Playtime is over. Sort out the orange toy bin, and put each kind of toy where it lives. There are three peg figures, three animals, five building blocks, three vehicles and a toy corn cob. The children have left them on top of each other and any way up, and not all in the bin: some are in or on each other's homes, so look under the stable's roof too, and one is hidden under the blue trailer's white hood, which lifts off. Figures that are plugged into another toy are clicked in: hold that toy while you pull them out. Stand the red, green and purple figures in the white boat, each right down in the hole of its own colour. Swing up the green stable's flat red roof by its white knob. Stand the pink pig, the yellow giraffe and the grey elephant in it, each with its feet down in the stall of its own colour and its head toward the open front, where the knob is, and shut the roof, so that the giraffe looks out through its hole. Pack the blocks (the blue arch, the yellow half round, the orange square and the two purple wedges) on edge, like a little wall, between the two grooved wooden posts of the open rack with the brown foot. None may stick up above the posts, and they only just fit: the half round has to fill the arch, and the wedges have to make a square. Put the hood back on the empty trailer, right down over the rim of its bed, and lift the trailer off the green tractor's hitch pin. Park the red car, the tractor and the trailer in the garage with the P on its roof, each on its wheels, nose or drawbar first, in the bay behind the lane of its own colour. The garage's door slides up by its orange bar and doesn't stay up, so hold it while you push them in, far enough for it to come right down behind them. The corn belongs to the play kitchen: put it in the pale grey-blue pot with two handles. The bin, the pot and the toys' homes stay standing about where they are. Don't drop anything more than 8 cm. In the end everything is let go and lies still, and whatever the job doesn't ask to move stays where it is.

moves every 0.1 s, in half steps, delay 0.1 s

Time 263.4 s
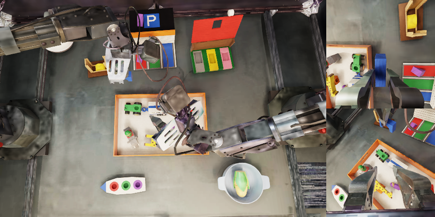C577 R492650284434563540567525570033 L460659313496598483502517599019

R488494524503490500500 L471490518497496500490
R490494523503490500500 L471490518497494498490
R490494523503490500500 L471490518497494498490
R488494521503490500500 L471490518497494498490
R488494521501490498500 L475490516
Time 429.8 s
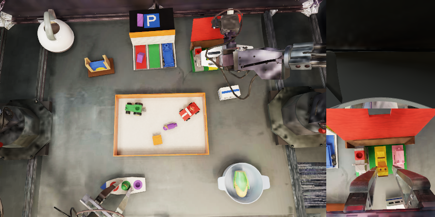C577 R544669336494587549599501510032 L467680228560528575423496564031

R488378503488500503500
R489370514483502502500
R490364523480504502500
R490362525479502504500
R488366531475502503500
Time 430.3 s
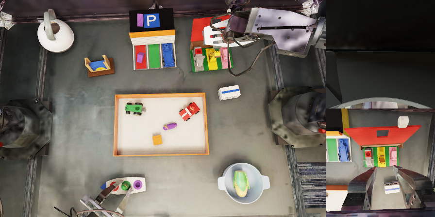C577 R543645337495593538599500511036 L467680228560528575423496564031

R486368537472502503500
R485400544466502501500
R483428548462500500500
R490472538462498500500
R502502527464498500500
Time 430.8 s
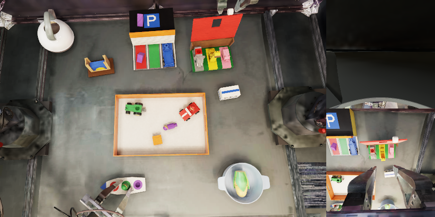C577 R541624345497599513599502510036 L467680228560528575423496564031

R513520523476500501500
R522528527486500502500
R523526531
R522528527
R520522523
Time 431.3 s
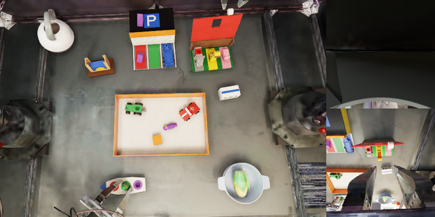C577 R545628351498600499600502510036 L467680228560528575423496564031

R513516518
R510512516
R510510513
R508510512
R510510513
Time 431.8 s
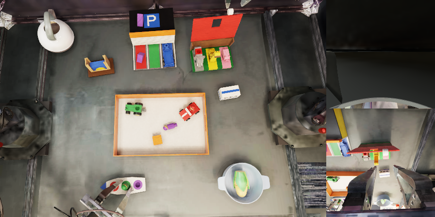C577 R548632354498600499600502510036 L467680228560528575423496564031

R507510513
R503506512
R500504513
R498502509
R498498506
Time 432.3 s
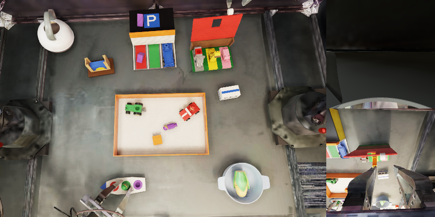C577 R550634356498600498600502510036 L467680228560528575423496564031

R496496505
R496496505
R496496505
R496496505
R498496503
R498496503
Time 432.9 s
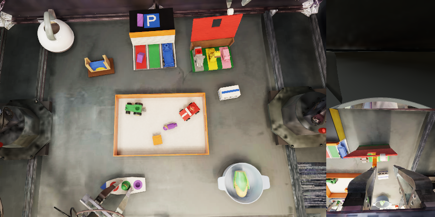C577 R550634356498600498599502510036 L467680228560528575423496564031

R498496503
R499496502
hold
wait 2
R501508498
R502514497
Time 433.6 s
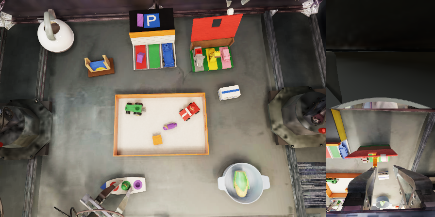C577 R549634357497600499599503510036 L467680228560528575423496564031

R502530497
R504538495
R504534495
R502530497
R504530495
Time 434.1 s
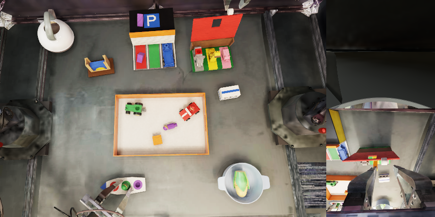C577 R549638357496600500599504510036 L467680228560528575423496564031

R504528495
R504526495
R504522495
R502524497
R500524500
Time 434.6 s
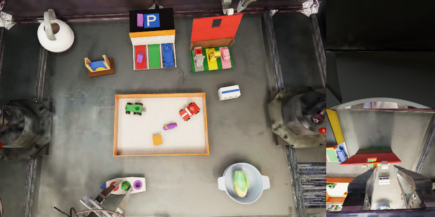C577 R549642357496600500599504510036 L467680228560528575423496564031

R501520498
R502514497
R504510495
R504508495
R504506495
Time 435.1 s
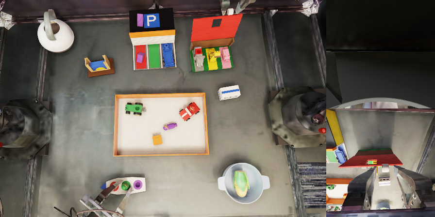C577 R549644358496600499599504510036 L467680228560528575423496564031

R502504497
hold
R498500499502500501474
R498500499502500501474
R498498499502500501485
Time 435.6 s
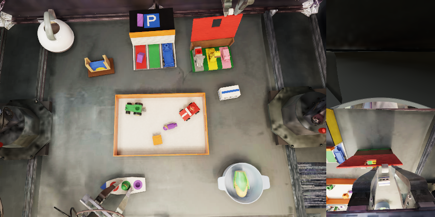C577 R549645357497600499599503510020 L467680228560528575423496564031

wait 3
R498498499500500500506
R500498500
hold
hold
R502498491504500501500
R502496481507500501500
R503494474514500501500
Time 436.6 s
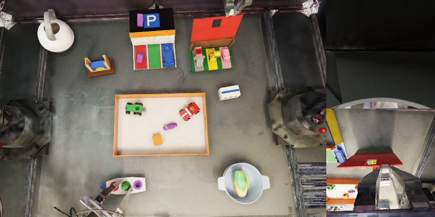C577 R549645356496600500599504510014 L467680228560528575423496564031

R504494470522500502500
R505496465526500503500
R503498464527500504500
R505500465527500504500
R505502465527500504500
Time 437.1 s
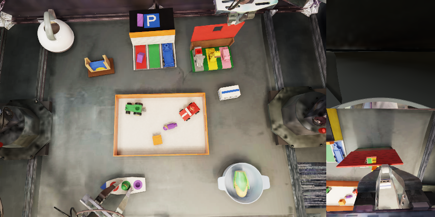C577 R550645349495599516599504511014 L467680228560528575423496564031

R505502468529500502500
R505504468530498504500
R504506470530498504500
R502508468530496504500
R499510469529496502500
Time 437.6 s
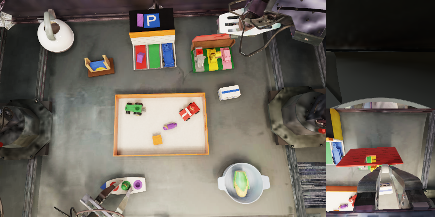C577 R551647341493593536599504510014 L467680228560528575423496564031

R498514470529496502500
R498518470529496502500
R498520473529496502500
R498522473529496502500
R497524475529494502500
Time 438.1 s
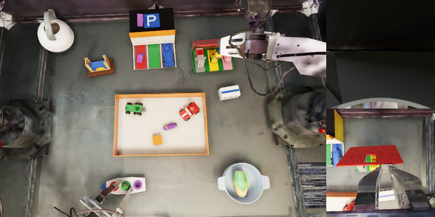C577 R552651335491583555599504510014 L467680228560528575423496564031

R499528476528496500500
R500530477528496500500
R499536479528496500500
R498538480530494498500
R500540484528496497500
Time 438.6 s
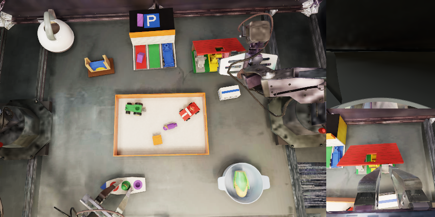C577 R553656330488570571599506511014 L467680228560528575423496564031

R502538488529496495500
R499538492531496496500
R499540494531496496500
R500526497521496496500
R502522501519496495500
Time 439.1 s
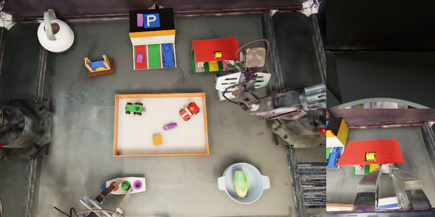C577 R553664327487555583599506512014 L467680228560528575423496564031

R502524501521496496500
R502526501521498496500
R503516502514498496500
R502514504514498496500
R503516505515498497500
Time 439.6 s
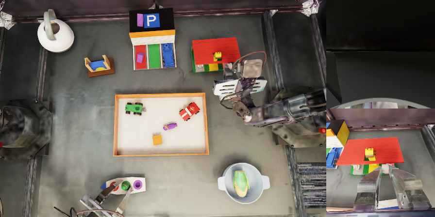C577 R553668326486546588599505513014 L467680228560528575423496564031

R503518505518498497500
R503514505515498497500
R501508508514498496500
R500504510512498497500
R501502508511498496500
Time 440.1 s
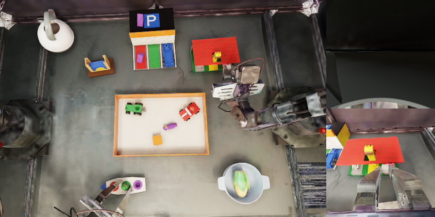C577 R553670327486538591599504514014 L467680228560528575423496564031

R501502506508498496500
R499502504
R502502504
R502502504504500498520
R502502504503500500520
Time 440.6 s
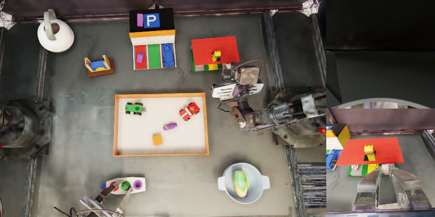C577 R552670327485535592599503514018 L467680228560528575423496564031

R503502502501500498513
hold
hold
R504500501
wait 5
L498498496
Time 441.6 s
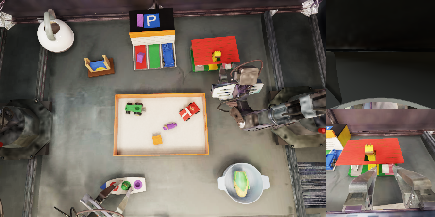C577 R552670328485535593599502515033 L467680228560528575423496564031

R498498499 L497496490
R498498496 L491492483
R499498494 L488490473
R499496494 L486490469
R498496493 L486488469
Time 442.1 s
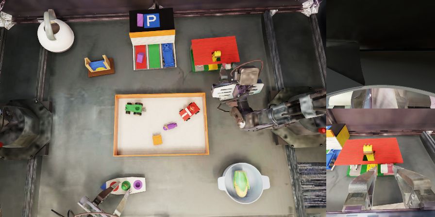C577 R553670328487535593599502514033 L465679226560528575423496563031

R496494489 L486490469
R496494489 L483488466
R496496489 L487490472
R494496488 L487490472
R494494485 L487490472
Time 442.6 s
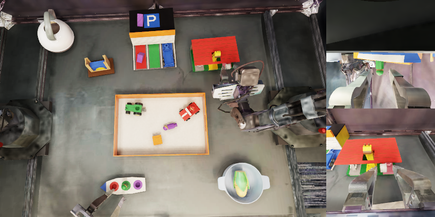C577 R553670327487535593599502513033 L462677221560528575423496563031

R495494483 L486490473
R493492479 L486492476
R493490477 L488494483
R493488474 L494492495499504502500
R492488471 L500488503500506503500
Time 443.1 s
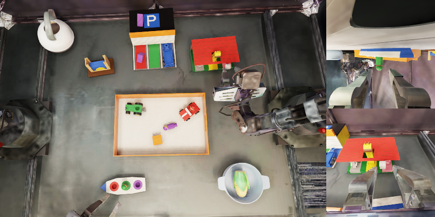C577 R554669324487535593599501513033 L459676217560528575423496563031

R493490477 L503482515502508507507
R491492483 L505476522501510508507
R491494485 L507476526501512508500
R491494485 L509474527501512508500
R490494487 L509478527501508508500
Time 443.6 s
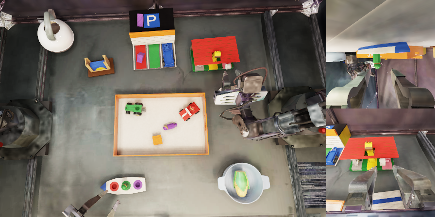C577 R554668321487535593599501513033 L458674221564530571428490569037

R486494489 L510478529501508508500
R485494490 L511478532501508508500
R483492492 L509478533503510510500
R485492493 L507478533503510510500
R483492492 L507478533503510510500
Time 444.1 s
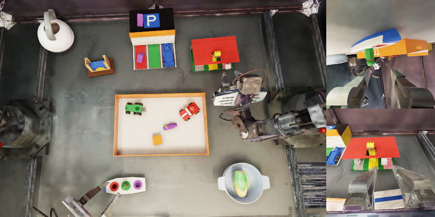C577 R553667320487535593599501513033 L459671227567533567435482574037

R482492493499496504500 L508478532501510508500
R482492496 L509480530501510508500
R480492497 L509482533503510510500
R480494497 L508482535503510510500
R481494498500496503500 L508480535503510510500
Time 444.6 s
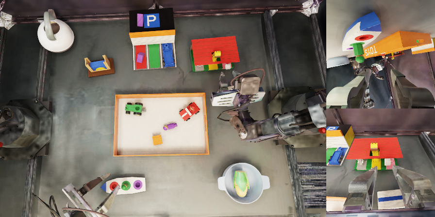C577 R551666320486535593599501515033 L460667233570536562443475578037

R482492501 L507482533503510510500
R480494499 L507484533503508510500
R482494501 L507484533503508510500
R480492499499496502500 L507484533503510510500
R480492499 L507484533504510508500
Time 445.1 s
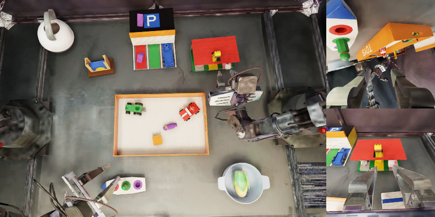C577 R549665320484534593599501516033 L460664240571540558452469582037

R479492501 L507484533504510508500
R477492500 L507486533504510511500
R480492499499496504500 L508486532503510510500
R480494499499496504500 L508486532503510510500
R480492499 L507486533503510510500
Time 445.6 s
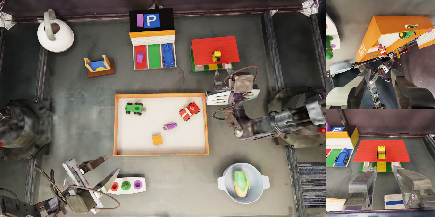C577 R546664321483534592598501518033 L461660246573544553461463584037

R477492500 L507486533503510510500
R479492501 L507488533503510510500
R479492501498496503500 L507488533504510511500
R480492499 L505490529504508508500
R480492499 L505490529504508508500
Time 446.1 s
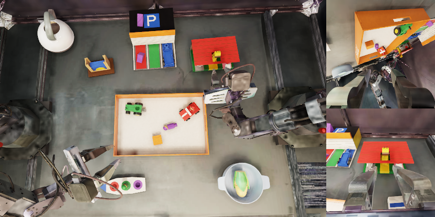C577 R544664322482535592598501518033 L462657253573549548472458586037

R478492498 L506490531503510510500
R477492500499496504500 L507490533503510510500
R477492500 L507490536504510511500
R477492500 L507490533504510511500
R480492499 L506492528503508510500
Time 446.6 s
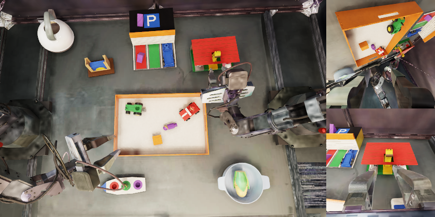C577 R541663322481535592598501520033 L462655260573553543483453586037

R480492499500496503500 L506494528501508508500
R479492501 L506494531503510510500
R479494501 L507492533503510510500
R476492501500496503500 L507494533504510511500
R477494500 L507494533503510512500
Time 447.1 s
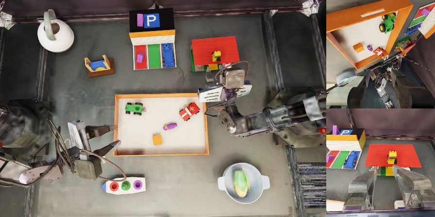C577 R539662323480535592598502521033 L463652267572557539494449586037

R480496499 L504496524501508508500
R480496499499496502500 L506496525499506507500
R477496500 L504498527503508510500
R476494501 L506496531503510512500
R476494501500496503500 L508494532501510511500
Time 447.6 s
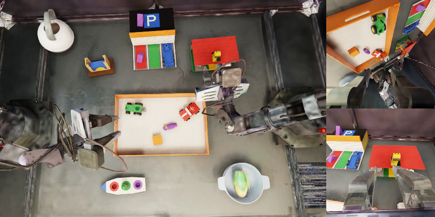C577 R536661323479535591598502522033 L463650273570561536505446584037

R479496501 L509494527498508509500
R476496501 L512492527499508507500
R473494502499496502500 L514490527499510507500
R473494502 L515486530501510508500
R474494500499494502500 L516484528499508507500
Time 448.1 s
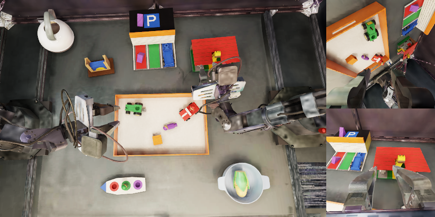C577 R533660324477535591597502523033 L463650280567567532518444581037

R472494500 L519484528498508506500
R470494502 L519484528498510506500
R468494502502496501500 L518484532499510507500
R473496502 L518484522
R473494502500494503500 L518484522497504500500
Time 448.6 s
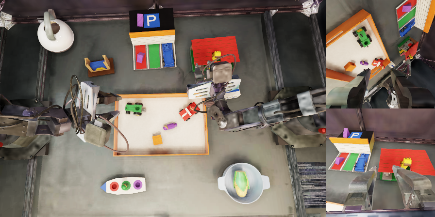C577 R529659325476535590597502525033 L463649287563572528531443577037

R470494502 L520484523499508504500
R468492502 L518484532501510506500
R468494502500494503500 L518488535499508507500
R468494502 L519488533498508506500
R468494502 L521488535498508506500
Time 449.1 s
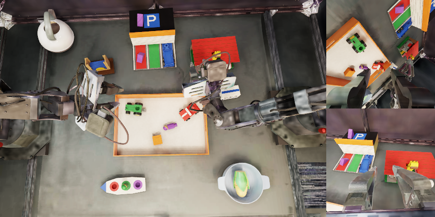C577 R525658326473535590596502527033 L464648294560576525542444571037

R473496502 L517490527
R473496502500496500500 L517492527498504503500
R473494502 L518494529501508506500
R470494502500494503500 L519492538501508508500
R473494502500494503500 L518492535501506506500
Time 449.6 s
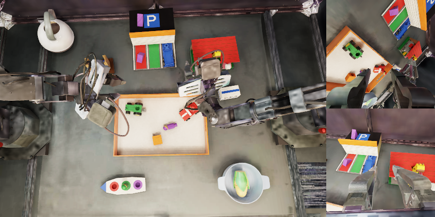C577 R521658327472535589596502529033 L464647299556580522552446566037

R472494500 L518490535501506506500
R473496502 L518494535499508507500
R473496502 L519494538501508508500
R473494502500496503500 L519492541502508507500
R476494501 L518492535502506504500
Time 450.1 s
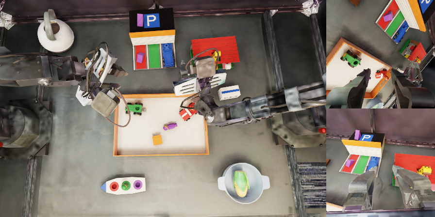C577 R518658328471535589595502531033 L465647306550585519563449559037

R476494501 L518494535501506506500
R476494501500496503500 L517494537502508507500
R474494500 L516494541502508507500
R474496500500494503500 L515496542502508507500
R474496500 L518494542502508507500
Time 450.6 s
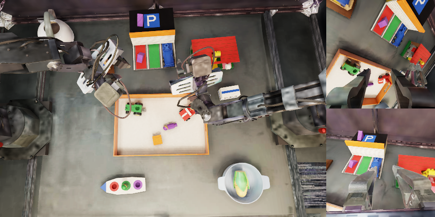C577 R515658328469535588595502532033 L466647313544588518572454552037

R475494503 L518496542502508507500
R473494502 L516496541502508507500
R473494502500496503500 L516498541502508507500
R476494501 L516498544502508507500
R474492500 L516498544504510508500
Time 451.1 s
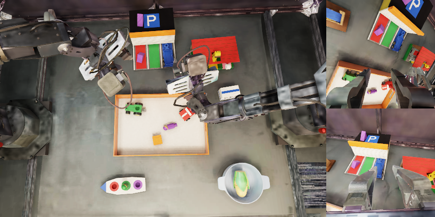C577 R512658329468535588594502533033 L467648320537591517580459543037

R479494501 L514496531
R479494501500496503500 L515496530503504502500
R479494501 L515498535503506505500
R476494501 L516498544503508505500
R474494500500496503500 L515500545504510508500
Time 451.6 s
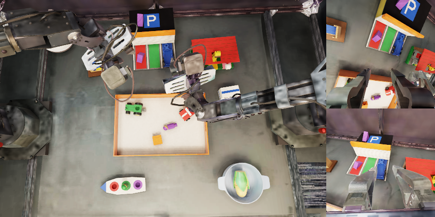C577 R509657329467535588594502534033 L468649326532593516586464536037

R473492502 L515498545505510507500
R479494501 L514498531502506504500
R479494501500496503500 L515498532503504502500
R476492501 L516498538505506504500
R476494501500496503500 L515500542505510507500
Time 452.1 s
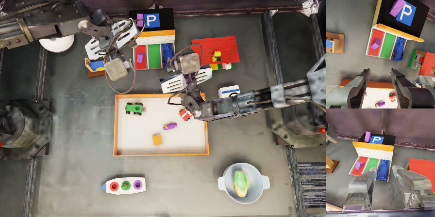C577 R507658330466536587593502535033 L469650333526595516591470528037

R476492501 L512500546505510507500
R476492501500494503500 L512500546505510507500
R478492503 L513498536502506504500
R477492500 L513498536503506505500
R476494501 L513498538505508504500
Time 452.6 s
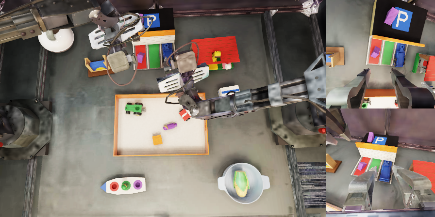C577 R504658331465536586593502537033 L470652339520597517596477519037

R474494500 L512500543505508507500
R473492502500496503500 L514500544505508507500
R475492503 L514500544505510507500
R479492501 L513498536505508504500
R477492500 L510498536505506504500
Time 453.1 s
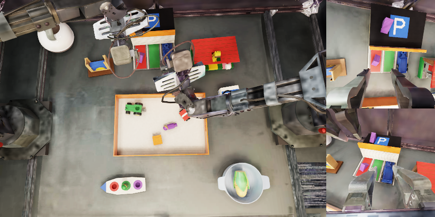C577 R502658331464536586593502538033 L471653346513597518598485510037

R476490501500496503500 L513500538505508504500
R476492501 L513500541505510507500
R474492500 L512500543505510507500
R474492500500496503500 L510500542505508507500
R479492501 L510498536505506504500
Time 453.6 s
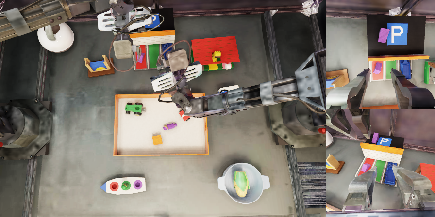C577 R499658332463536586592501539033 L472655352507598520600492501037

R479490501499496504500 L510496536506506502500
R479490501499496504500 L509498533504506501500
R477490500502496504500 L509496533504506501500
R479492501 L509494530504506501500
R482490501 L508496529503504502500
